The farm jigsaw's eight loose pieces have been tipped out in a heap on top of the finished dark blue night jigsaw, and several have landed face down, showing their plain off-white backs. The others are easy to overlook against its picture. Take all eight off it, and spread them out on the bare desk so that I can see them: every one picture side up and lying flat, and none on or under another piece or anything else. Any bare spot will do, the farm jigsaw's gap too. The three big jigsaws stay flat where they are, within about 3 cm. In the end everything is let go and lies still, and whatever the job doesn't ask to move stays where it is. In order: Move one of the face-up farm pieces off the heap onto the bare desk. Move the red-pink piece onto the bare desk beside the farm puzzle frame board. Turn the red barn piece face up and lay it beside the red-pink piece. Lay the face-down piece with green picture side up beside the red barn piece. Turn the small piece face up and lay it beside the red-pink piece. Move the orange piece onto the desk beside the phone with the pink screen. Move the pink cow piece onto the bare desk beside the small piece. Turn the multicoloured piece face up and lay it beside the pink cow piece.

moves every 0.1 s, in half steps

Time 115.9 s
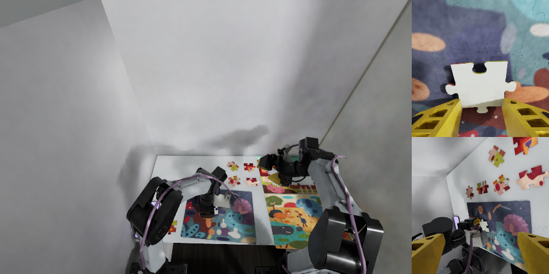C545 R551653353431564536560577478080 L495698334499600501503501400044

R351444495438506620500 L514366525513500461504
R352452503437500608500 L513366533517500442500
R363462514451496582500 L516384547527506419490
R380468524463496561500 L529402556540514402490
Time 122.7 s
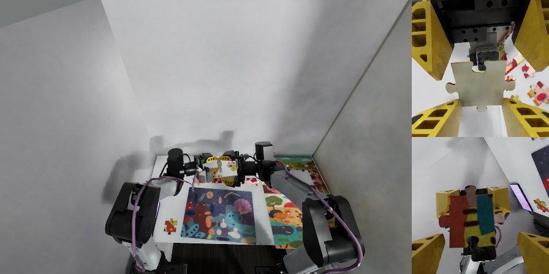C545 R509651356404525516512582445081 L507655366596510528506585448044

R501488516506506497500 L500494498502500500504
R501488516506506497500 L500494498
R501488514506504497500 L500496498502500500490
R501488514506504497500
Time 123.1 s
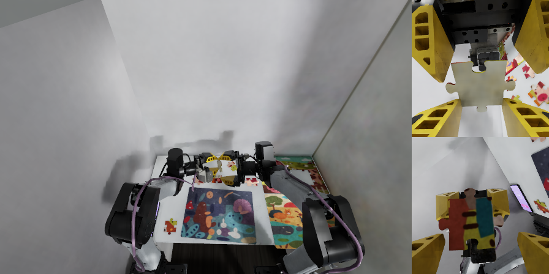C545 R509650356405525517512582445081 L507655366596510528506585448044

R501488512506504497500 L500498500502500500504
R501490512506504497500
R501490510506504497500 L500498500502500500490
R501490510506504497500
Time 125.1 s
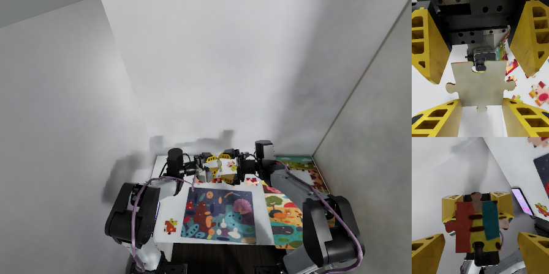C545 R509650358405526519512583446081 L507654366596510528506586449044

R500496500
R500496500 L500500500500500500504
R500496500502498500460
R500496500502498500460 L500500500500500500490
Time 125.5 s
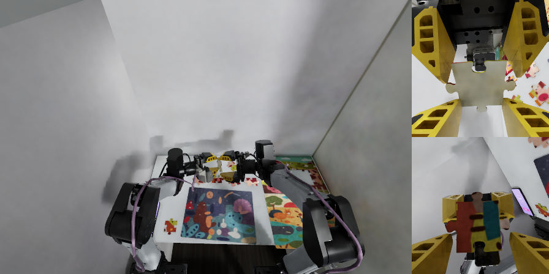C545 R509649358405526519512584447054 L507654366596509528506586449044

R500498498500500500474
R502500498498500500493 L500502498498500500504
R502500498498500500493
R502500498498500500494
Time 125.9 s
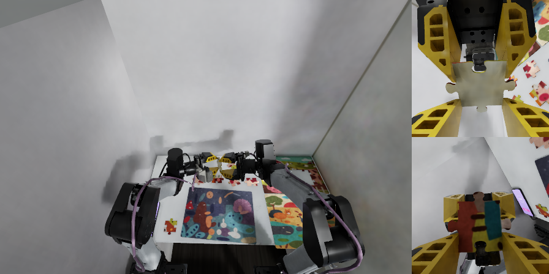C545 R509649358405526520512584447044 L507654366596509528507586449044

R502500498498500500504 L500502498498500500522
R502500498 L500502498498500500523
R502500498 L500502498498500500515
R502500498
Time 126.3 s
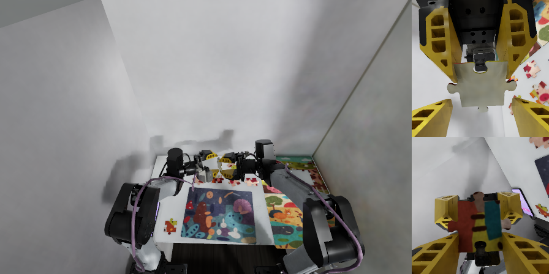C545 R509649358405526519512584447044 L507654366596509528507586449065

R518496494 L481502494
R533492491 L465500489
R551490490504498498500 L434502480488494499500
R561486491509498493500 L415508469476490500500
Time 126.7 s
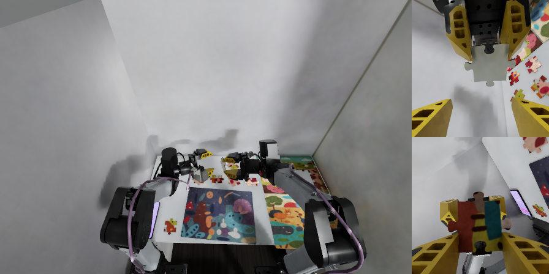C545 R514649359406528522513584446044 L500652366594509532509586450065

R541508505520496478500 L419518471454478500500
R515532515529496465500 L434526476438470499500
R493568537541494444500 L442538481415458497500
R483600558548494426500 L437552487399444497500
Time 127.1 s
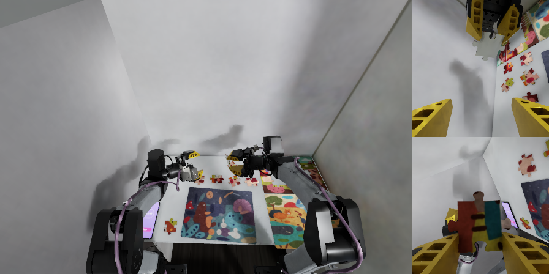C545 R517650363412539526528588462044 L488650363588517544519573434065

R479622578556490407500 L425562492385430496500
R484630590563486394500 L419564495379420498500
R490630597566478384500 L411560496380410500500
R499630600566474378500 L405558492380404502500
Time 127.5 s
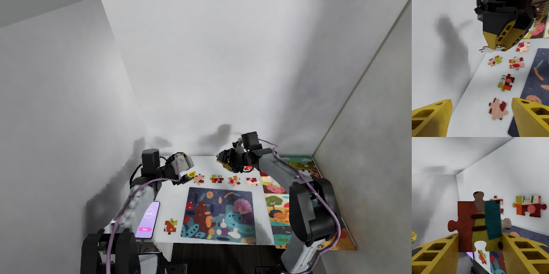C545 R510666375435567535569572493044 L477653363568543559548535419065

R504626596560470378500 L402562484384400506500
R510624590552468379500 L400564480390398509500
R517622577541470392500 L404566476401400513500
R520622565534472403500 L409568474407404516500
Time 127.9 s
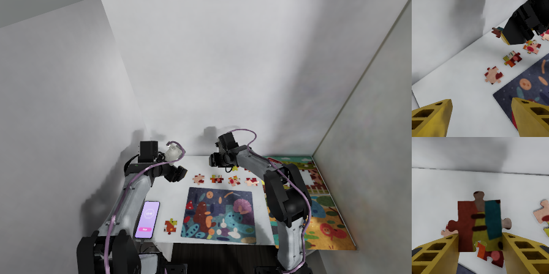C545 R507683388468583546594525522044 L464656363538572558581504442065

R524612544524480428500 L421562471421416519500
R521596534518486450500 L429550472433426520500
R514568525514494473500 L449540472449446516500
R510552519511498485500 L464532477461458513500
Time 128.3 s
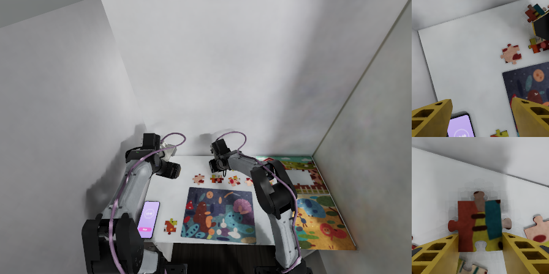C545 R509695392484585550595500531044 L454661361514589543596498472065

R505540510505500492500 L480526482475474510500
R504538500501500492500 L491520487483486508500
R506538496497500494500 L497516492488492505500
R505536494497500494500 L500514498492496503500
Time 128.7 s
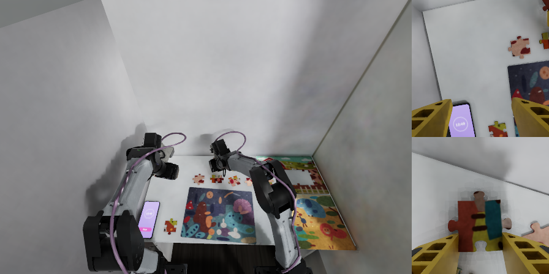C545 R509695394484584553595498531044 L452662359508592538598500480065

R505538492497502494500 L502512500494498501500
R505538492496502494500 L504512502494500501500
R505538492496502494500 L504512502494500501500
R505538490496502494500 L504512502494500501500
R505538490496502494500 L504512502494498501500
R503538490496502494500 L504512502494500501500
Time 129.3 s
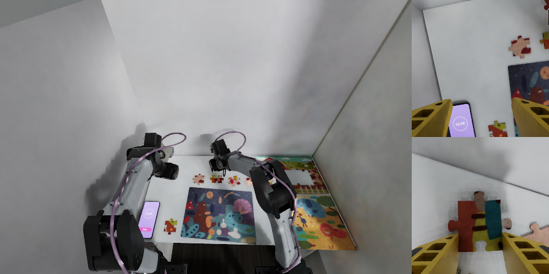C545 R509695394485583553595498531044 L452662359508592538598499481065

R503538490496502494500 L502510502
R503538490496502496500 L502508502
R503538490496500496500 L502508502
R503538490496502496500 L502508502
R505538490496502496500 L502508502
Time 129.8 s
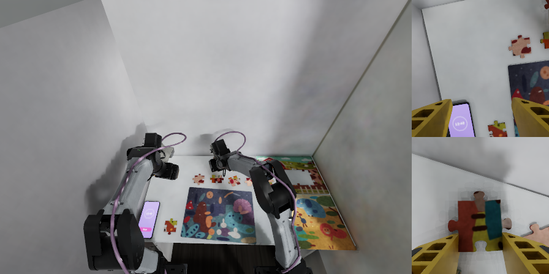C545 R509695394485583553595497531044 L452662359508592538598499481065

R505538490494502497500 L502508502
R505538490494502497500 L502508502
R503538490494502497500 L502506502
R505538490494502497500
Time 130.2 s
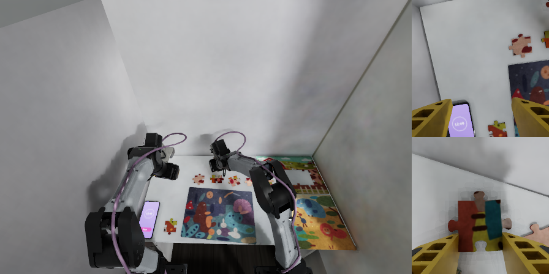C545 R509695394485583553595497531044 L452663359508593536598499481065

R505538490494502497500
R505538490494502497500
R505538490494502497500
R505538490494502495500
R503534490496502496500
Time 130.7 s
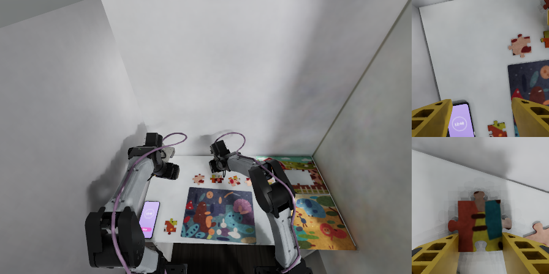C545 R509698394485584552595497531044 L452663359508593536598499480065

R503522492
R502512496
R500506498
R500506498
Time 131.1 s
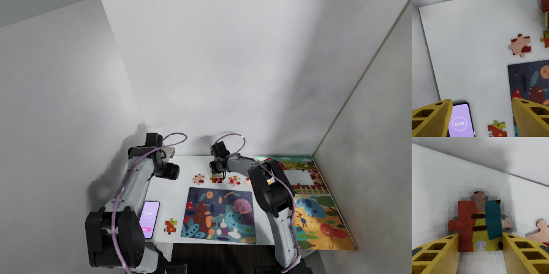C545 R509699393486585551595497531044 L452663359508593536598499480065

R500508498
R500506498
R500506498
R500506498
R500506498
R500506498
R500506498
R500506498500500498519
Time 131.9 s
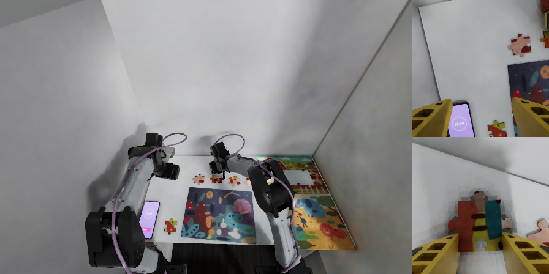C545 R509700393486584552595496531046 L452663359508593536598499480065

R502504500500500500519
R502504500500500500513
R502506498
R502504498
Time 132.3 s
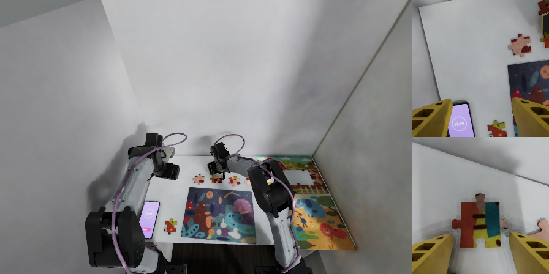C545 R509700393486584552595496531061 L452663359508593536598499480065

hold
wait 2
R500482500
R500462500
R506430497
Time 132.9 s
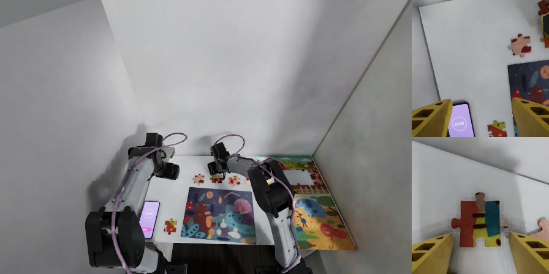C545 R510700392487585551595496531061 L452663359508593536598499480065

R512398495498502500500
R539382483498504500500
R564376472500506502500
R602394451496508502500
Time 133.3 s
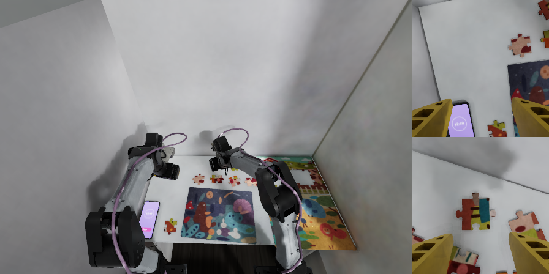C545 R514687390488585551596496529061 L452663359508593536598499480065

R633420432490508501500
R655440414484508499500
R658442404482506500500
R656436400482506502500
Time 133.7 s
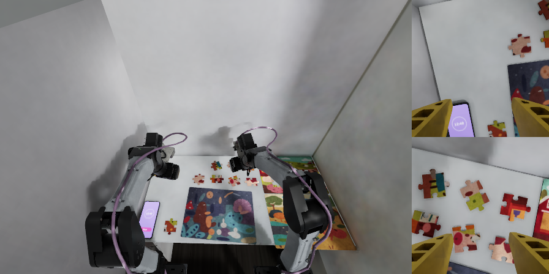C545 R540678380494588547598496520061 L452663359508593536598499480065

R654432399482504502500
R646438397482502502500
R639448394480500504500
R618458400480496504500
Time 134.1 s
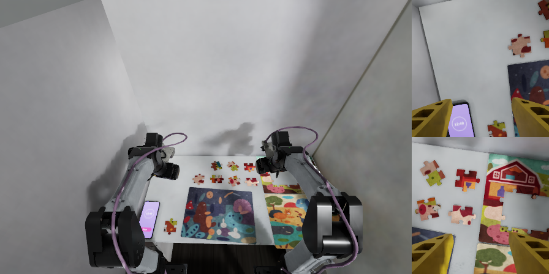C545 R567668368499590543599496511061 L452663359508593536598499480065

R598464407482494506500
R562470426484492505500
R537468445491490507500
R511466467497490506500
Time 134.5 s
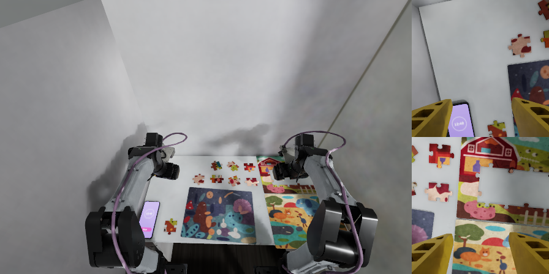C545 R580667358499594534599497510061 L452663359508593536598499480065

R496466480501490506500
R491468487504492506500
R491468489504494506500
R493470491504496506500
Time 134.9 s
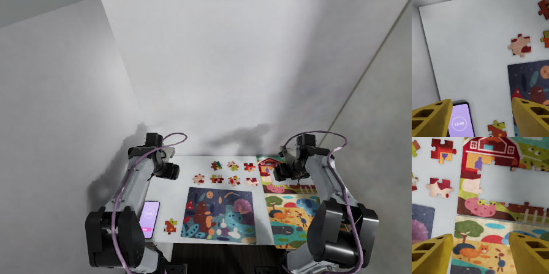C545 R580667357498594533599498513061 L452663359508593536598499480065

R493470491504496506500
R493470493506498503500
R493470493506498503500
R495470492506498505500
R495472492504498506500
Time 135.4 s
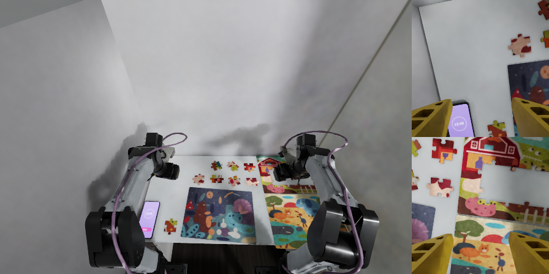C545 R580666357498594533599498513061 L452663359508593536598499480065

R495472492504498506500
R495472492504498504500
R493472493504498504500
R493472493504498504500
R493472493504498504500
R495472492504498504500
R495472492504498506500
R496474494504498504500
R496478496504498504500
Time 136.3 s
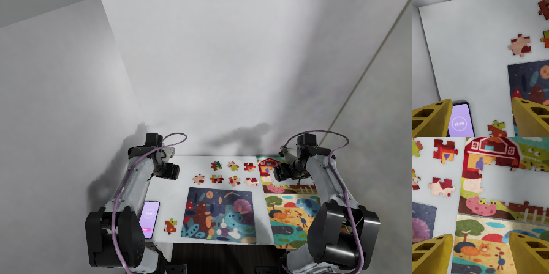C545 R580665357497594534599498513061 L452663359508593536598499480065

R496480496
R496480496504498504500
R496480496504498504500
R496480496
R496480496504498504500
R496480496
R498482496
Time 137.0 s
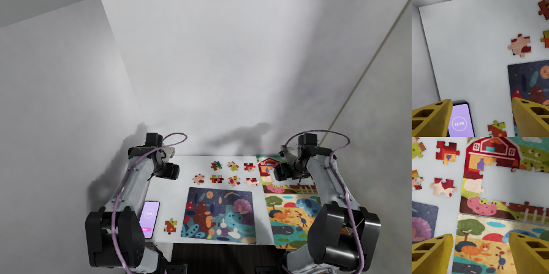C545 R580664356496594535599499514061 L452663359508593536598499480065

R498488498
hold
hold
hold
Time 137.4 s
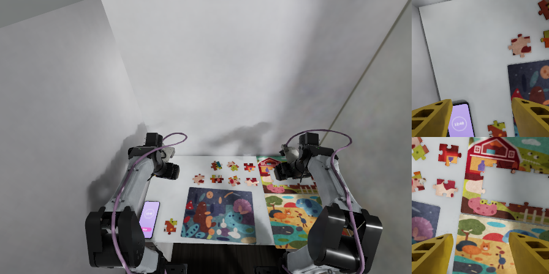C545 R579663356496593536599499514061 L452663359508593536598499480065

hold
hold
hold
hold
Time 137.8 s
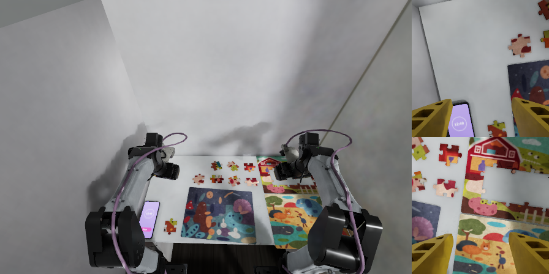C545 R579663356495593536599500514061 L452663359508593536598499480065

hold
hold
hold
hold
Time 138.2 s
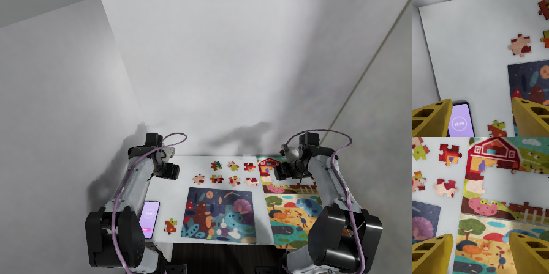C545 R579663356495593536599500514061 L452663359508593536598499480065

hold
hold
hold
hold
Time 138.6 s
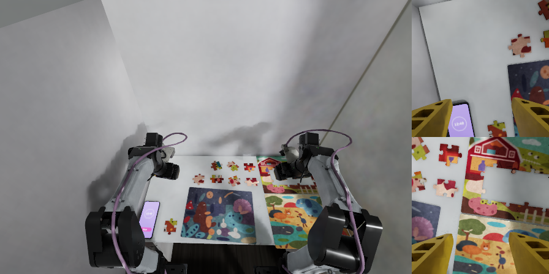C545 R579663356495593536599500514061 L452663359508593536598499480065

done
